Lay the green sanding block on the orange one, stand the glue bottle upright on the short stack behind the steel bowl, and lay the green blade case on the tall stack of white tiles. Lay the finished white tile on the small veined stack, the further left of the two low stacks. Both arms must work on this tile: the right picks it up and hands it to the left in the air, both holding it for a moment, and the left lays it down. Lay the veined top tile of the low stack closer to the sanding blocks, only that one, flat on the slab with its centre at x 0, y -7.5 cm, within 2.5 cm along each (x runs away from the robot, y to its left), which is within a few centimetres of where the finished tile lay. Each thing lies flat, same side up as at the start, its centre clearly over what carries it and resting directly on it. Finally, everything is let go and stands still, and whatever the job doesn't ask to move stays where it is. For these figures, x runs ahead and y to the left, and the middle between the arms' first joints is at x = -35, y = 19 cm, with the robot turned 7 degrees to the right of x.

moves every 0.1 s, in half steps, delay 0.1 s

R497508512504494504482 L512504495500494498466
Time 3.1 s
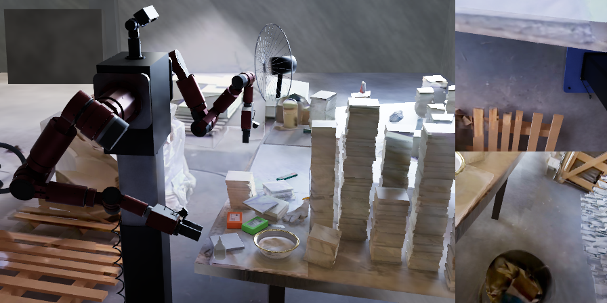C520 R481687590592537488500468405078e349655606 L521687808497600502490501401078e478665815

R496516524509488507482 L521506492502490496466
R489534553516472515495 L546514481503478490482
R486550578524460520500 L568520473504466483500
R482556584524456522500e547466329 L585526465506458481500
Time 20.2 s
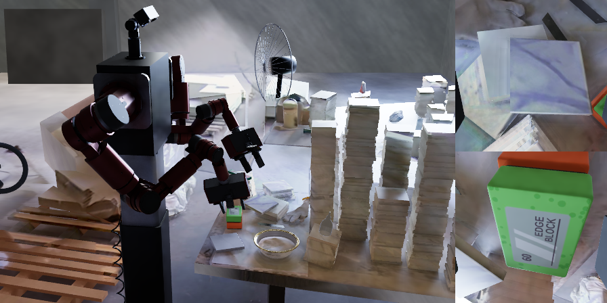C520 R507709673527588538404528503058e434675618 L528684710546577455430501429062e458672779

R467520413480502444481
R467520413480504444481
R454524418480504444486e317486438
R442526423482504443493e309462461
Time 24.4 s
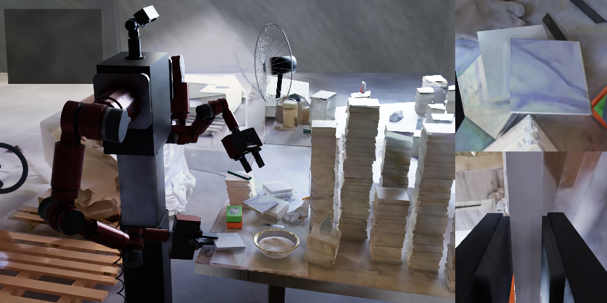C520 R491724647594522525479598494011e385675588 L528684710546577455430501429062e458672779

R505436510503494492491
R512422517504488483495
R516414524508482477495
R514436519504484481495
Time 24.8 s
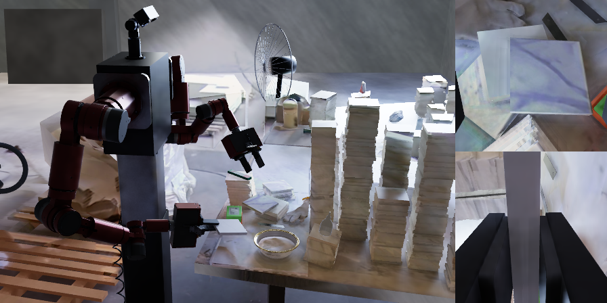C520 R493710650594513532488599497010e385673584 L528684710546577455430501429062e458672779

R509458511501490488490
R505480506501496494490
R502496502
hold
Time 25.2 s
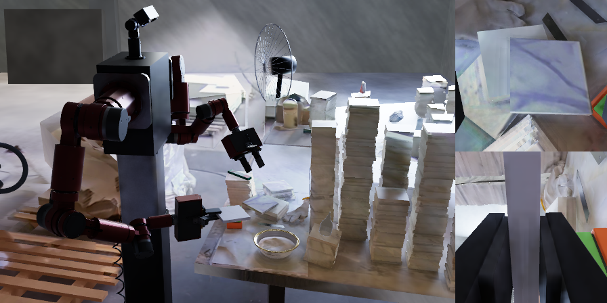C520 R495703652592505538495600498010e389673579 L528684710546577455430501429062e458672779

hold
hold
R505492508500498500490 L500498500501504494495
R512486515500496500490 L498496500503508488495
R526472536500490500490 L494496503505516473490
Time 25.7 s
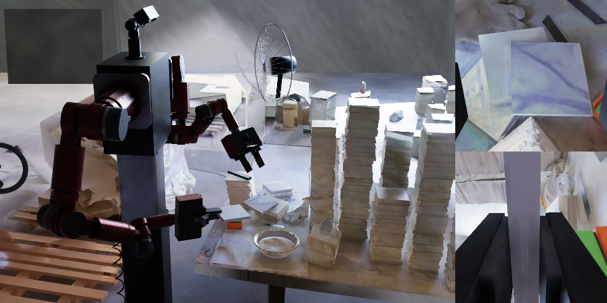C520 R495702653592505539495600498010e390673580 L528684710547576455428503430058e458673781

R535458553502486498490 L492494505508524461490
R549444566502482496491 L489498507513530452490e463532556
R556438577502480496491 L489496507515534446490e456532561
R558430581502480496491 L485496508513532448490
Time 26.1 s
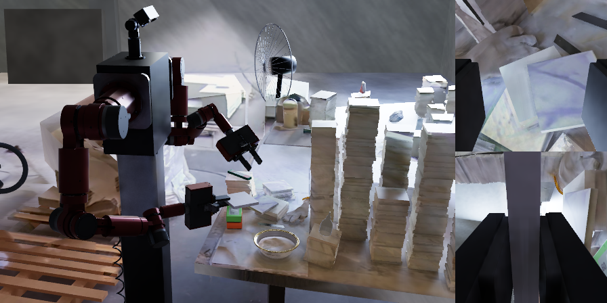C520 R503693665587504550496600498010e398676582 L527681710560561449422532446041e454678791

R556430583502478496491 L485496510515532446493
R558430581504480496491 L485496510517532444500e465516576
R558432581504480496490 L485496512519530444500e456514567
R549438572502482496490e596490521 L481494512517526446500
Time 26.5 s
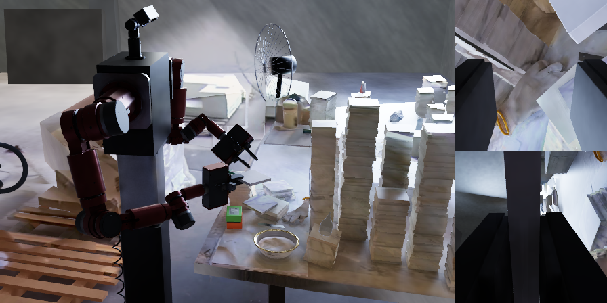C520 R515680683578502563498600499010e415678589 L524678711568539438434569470033e448682807

R544446560502484496490 L481492512517524444500
R528464541502488498490 L479490514520520442500
R518476524500492496490 L477488514520516440500e443504534
R507490513 L475484513517510446500e418508504
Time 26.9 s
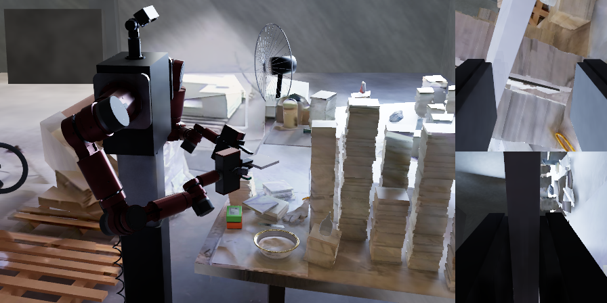C520 R523671693571500570500600501010e431676591 L520674713569516430468594490033e440683819

R504496502e497504510 L475486514515502452500
Re489508511 L481490512509496467500
L489498509504494483500
L496500504501496494500e470498485
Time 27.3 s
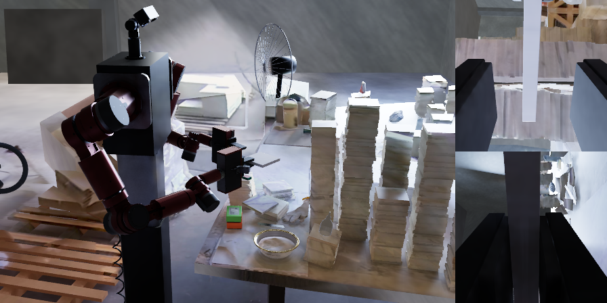C520 R524670694570499571500600500010e433675592 L516670715571500429499600499033e424684816

hold
hold
hold
hold
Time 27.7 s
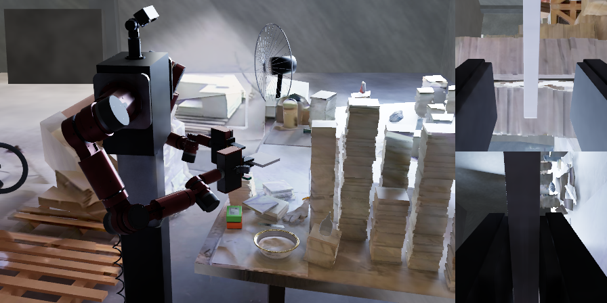C520 R524670694570499571500600500010e432675592 L516670716571499430500600500033e421684814

L507500493e516502502
L515498486e526502495
L527496471
L540496460
L539494464
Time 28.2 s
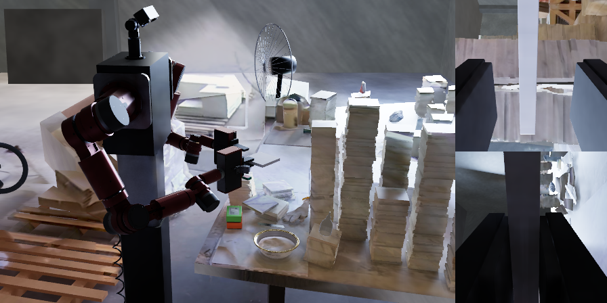C520 R524670694570499571500600500010e432675592 L520671711571500430500600500033e426684812

L529494471
L522498478
L518498482
L511498491500500500490
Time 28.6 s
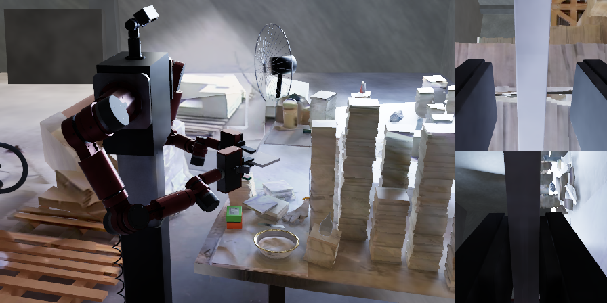C520 R524670694570499571500600500010e432675592 L526670706571500430500600500033e432684806

L504498498500500500490
L500500500500500500483
L500500500500500500484
L500500500500500500490
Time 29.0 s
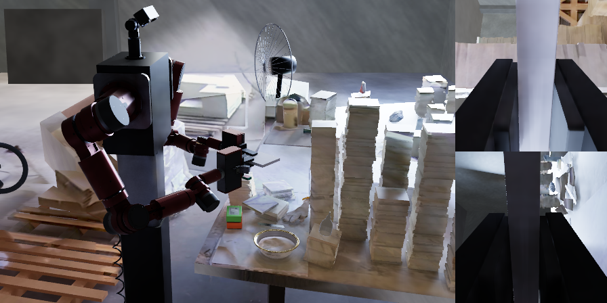C520 R524670694570499571500600500010e432675592 L527670705571500430500600500011e434684805

L498500500500500500491
L498500500500500500495
L500500500500500500495
L500500500500500500495
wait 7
R500500500500500500527
R500500500500500500527
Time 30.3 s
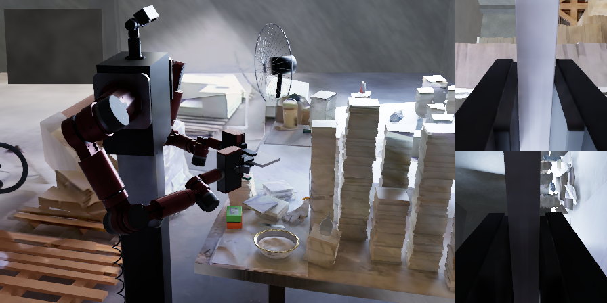C520 R524670694570499571500600500014e432675592 L527670705572500430501600500010e433684805

R500500500500500500518
hold
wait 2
R491500491 L491500511
R482500482 L480500520
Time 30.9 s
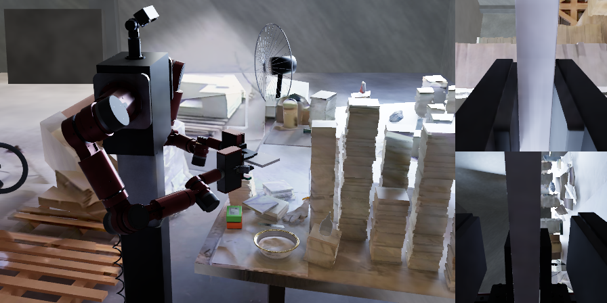C520 R523670694570499571500600501037e432675591 L526670706572500430501600500010e433684807

R475512468494500505500 L481502552502504502491
R472522461491498509500 L486504582502508504491
R494546464480494518540 L514508601506516503491
R519572472466488525540 L541510614508520503491
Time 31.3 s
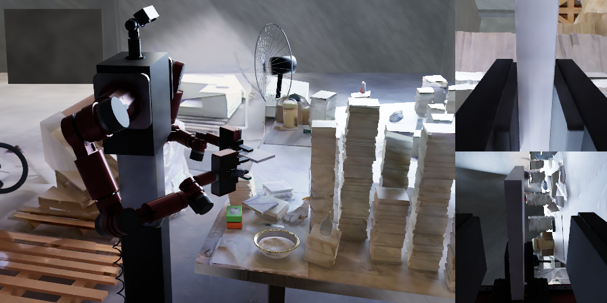C520 R519674688569508572495600494044e427676587 L524671718568502427498600500010e435682822

R526560479474484519524 L552520619512520501491
R524548482481480512500e568460459 L550538618512518503491
R524554480479478510500e556466474 L547556614513518505491
R523552484483478512500 L545568608511518505491
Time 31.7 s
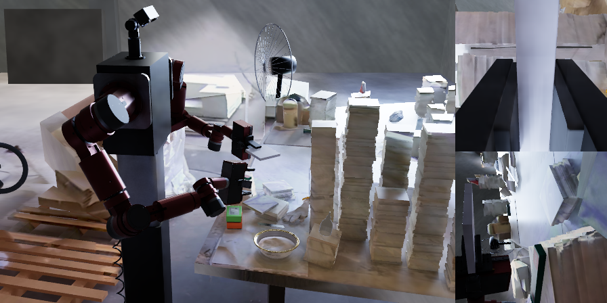C520 R523687684556530577484595474077e436671583 L533677742555509417495600507010e444673846

R526560481483468512500 L542576604511516505491
R528568479485460512500 L540580599513516505491
R525546486493472509500 L537576587511514505491
R516522494496482504500 L534570577509512505491
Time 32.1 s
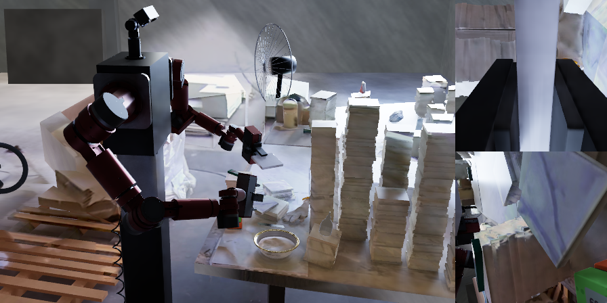C520 R527701680533544584485590459077e446667586 L540693763543518411492598516010e448668851

R506510499498492502500 L523548552506508501491
R504500502 L517526532504504500491
L507512513
L504502504
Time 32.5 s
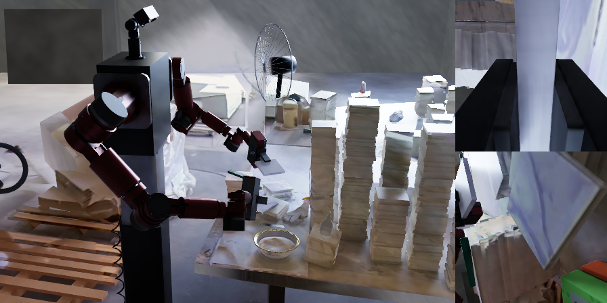C520 R529703679527545585486589457077e450666588 L544703773537522410491598520010e455666851

hold
hold
hold
R503508506 L505504489
R505516512 L508508479
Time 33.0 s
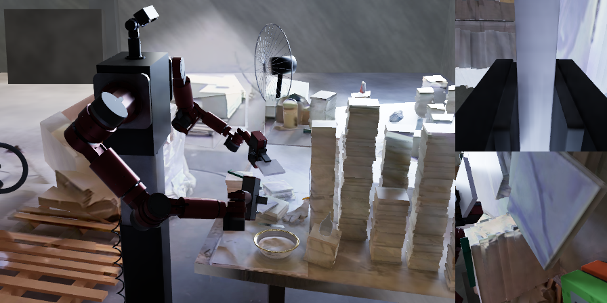C520 R529703680527545585486589457077e450666589 L545703773537522410491598520010e456666850

R508530523 L516518460
R513542533 L523528446
R511534533 L519526452
R509522529 L513524465
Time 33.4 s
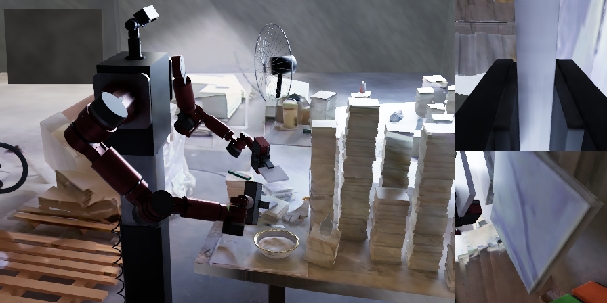C520 R531710684527546585486589457077e451666596 L548708765537522410492597521010e460668844

R509516527 L508522481
R507512529 L503518492
R507510525 L502510498500500500515
R506508522 L502502498500500500515
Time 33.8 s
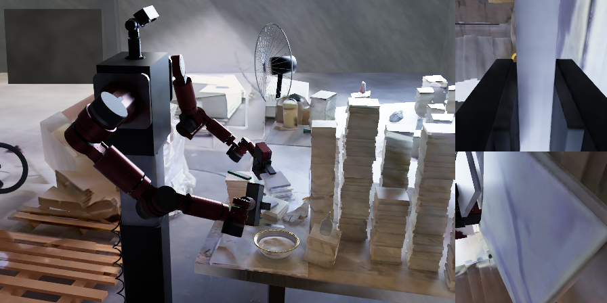C520 R533714690527545585486589457077e453666603 L549713761537522410492598521012e462669839

R503502512500500498490 L500500500500500500525
R498494502500500498490 L500500500500500500514
R498494496500500500481 L500500498500500500518
R499494494500500500481 L502500496500500500514
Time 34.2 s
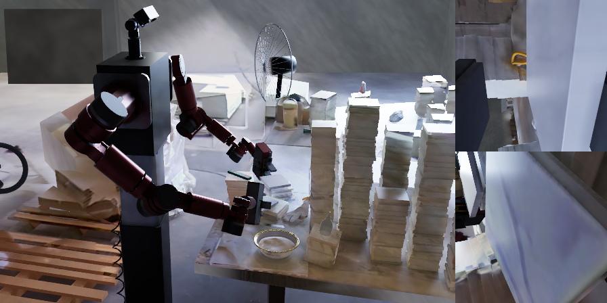C520 R533713692528545585486589457061e454666605 L549713761537522410492598520044e463669838

R499494494500500500481 L502500496500500500514
R497494494500500500481 L502500496500500500510
R498494496500500500481
R500494496500500500481
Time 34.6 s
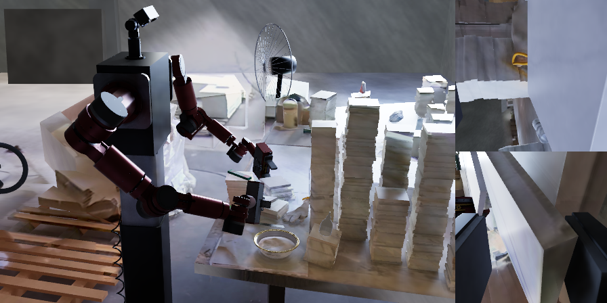C520 R533712691528545585486589457028e454666603 L550713760537522410492598520064e463669838

R500482496500500500484 L493500515
R500472498500500500487 L487500529
R499462494502500498489 L486502538
R499454492506498497489 L486502538
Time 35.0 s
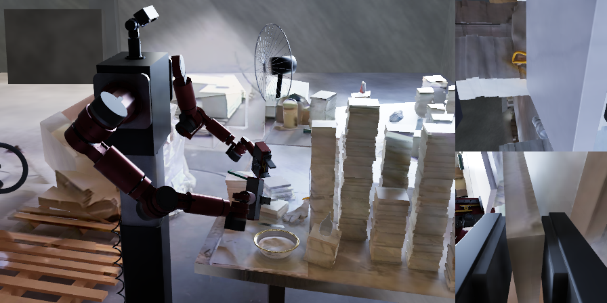C520 R533707691528544585486590458012e453666600 L548712764537522410492598520064e461669840

R496442480516500494491 L492502523
R493426475525500491495 L497502506
R491446475522500494495
R496464482514500497495
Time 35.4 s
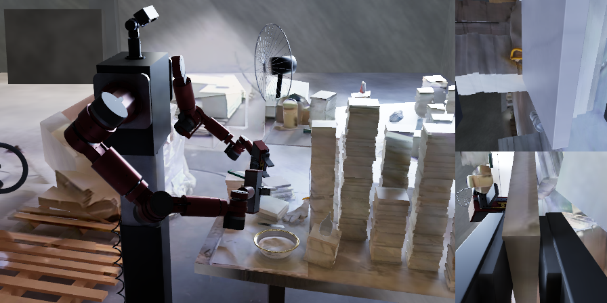C520 R532694687529532590491595469010e450667595 L547712767537522410492598520064e459669842

R497484492508500497490
R500496496
hold
hold
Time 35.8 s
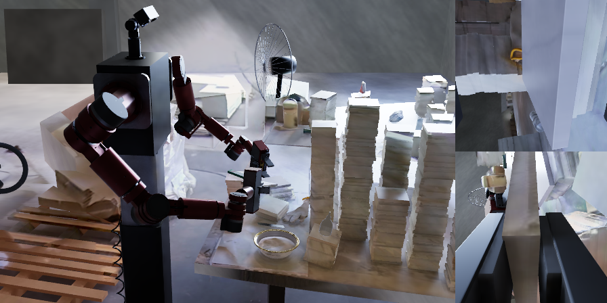C520 R532691685530527592492596474010e448668594 L547712767537522410492598520064e459669843

hold
R493502493500506500490 L502492498
R486506483500514500490 L504482496
R470518461500530500491 L505484485
R456524444502542500491 L508490479
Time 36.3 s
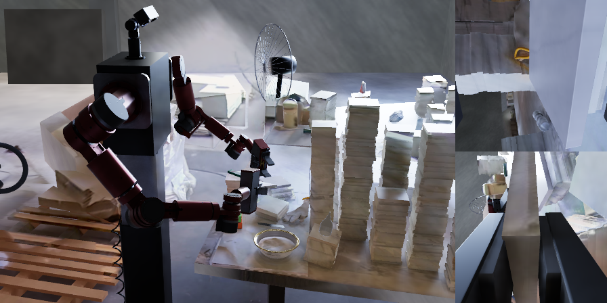C520 R530691682538527589490596475010e441671591 L547710767537522410492598521064e460669843

R439534430502550500491 L510494475
R432536422502558500490 L511496473
R428540425502562502491 L510498475
R429542429502562502491 L508498479
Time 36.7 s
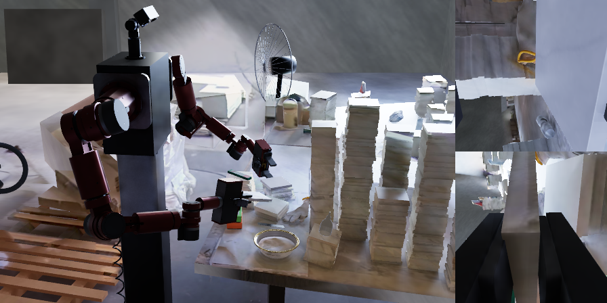C520 R519697667571524566483597482010e413677584 L549709762537522410492598521064e461669841

R427544435502558500490e364504548 L500498498
R430546441504560500491e380500566 L494496517
R436548446504562498491 L482488544
R440552458502560498491 L476478561
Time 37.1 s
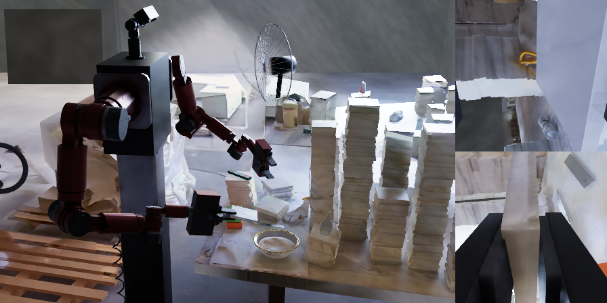C520 R506705651594522526479598493010e389677592 L549708763537522410492598520064e461668842

R447550469502556498491 L474468565
R451546477504552498491 L474456561
R467542487502536498491 L480466544
R479540494502522498491 L489482527
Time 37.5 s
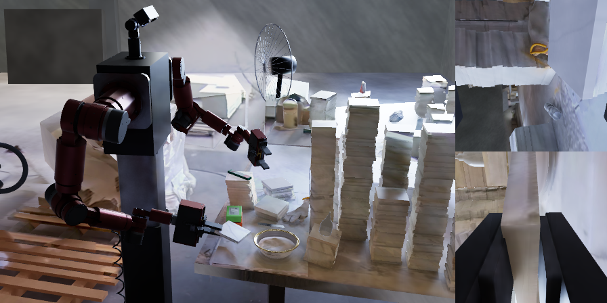C520 R495716643597519487481598502010e383677608 L544700775537522410492598520064e454665852

R492532497500512500490 L495492511
R498526502
R502512500
hold
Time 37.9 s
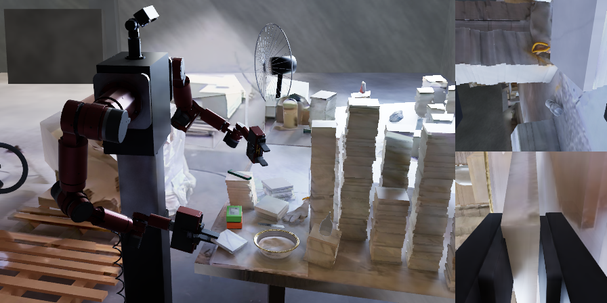C520 R493722643596520480481598504010e385677614 L543699777537522410492598520064e453664855

hold
hold
R500500500500500498540
R500500500500500498540
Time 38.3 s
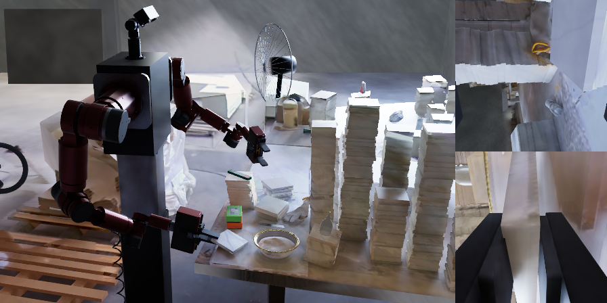C520 R493722643596519480481598504015e385677614 L543699777537522410492598520064e453664855

R500500502500500500538
R500500500500500500518
hold
hold
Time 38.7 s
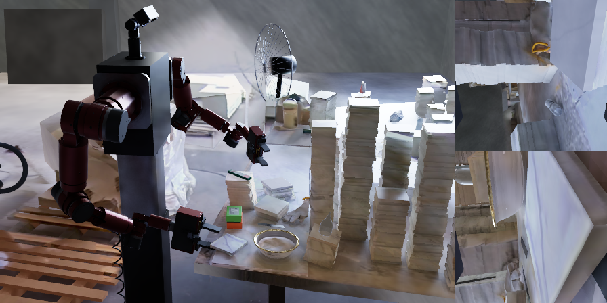C520 R493722643596519480481598503058e386677614 L543699777537522410492598520064e453664855

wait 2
R488500503
R477500506
R459498508
R445496511
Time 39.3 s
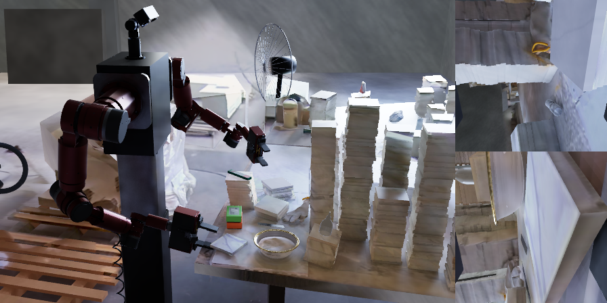C520 R490722644596518480482598503059e383677614 L543699777537522410492598520064e453664855

R445472511
R449446511
R453436509
R457434508
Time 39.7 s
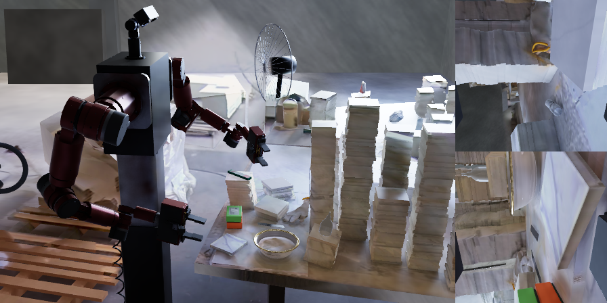C520 R479714646596518480482598503059e374673613 L543699777537522410492598520064e453664855

R468454505
R480474504
R492488503
hold
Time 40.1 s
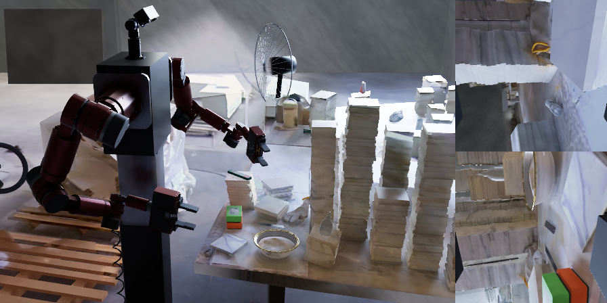C520 R474705647596518480482598504059e367669613 L543699777537522410492598520064e453664855

hold
hold
hold
hold
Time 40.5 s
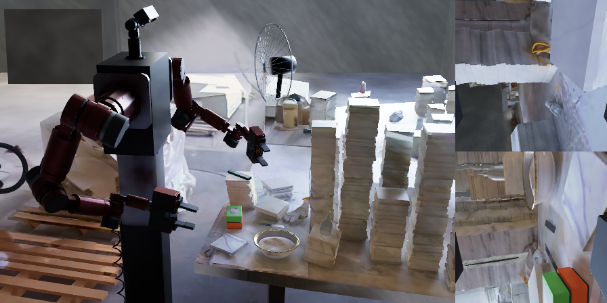C520 R474705647596519480482598503059e367668613 L543699777537522410492598520064e453664855

hold
hold
hold
hold
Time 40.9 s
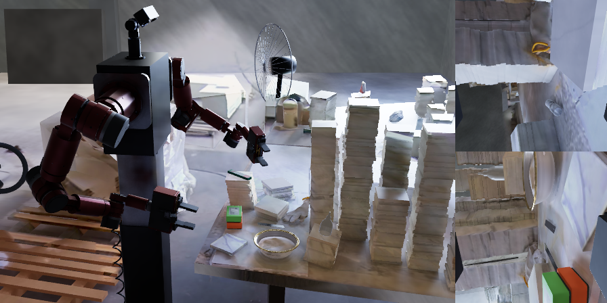C520 R474705647596519480482598503059e367668613 L543699777537522410492598520064e453664855

hold
hold
hold
hold
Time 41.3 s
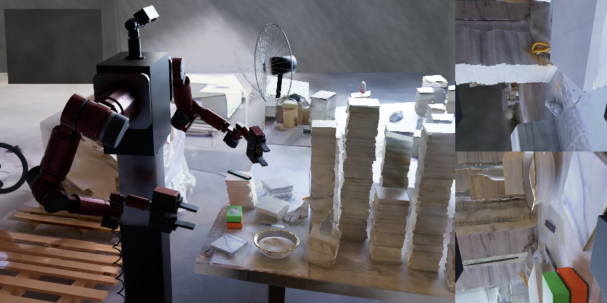C520 R474705647596519480482598503059e367668613 L543699777537522410492598520064e453664855

done
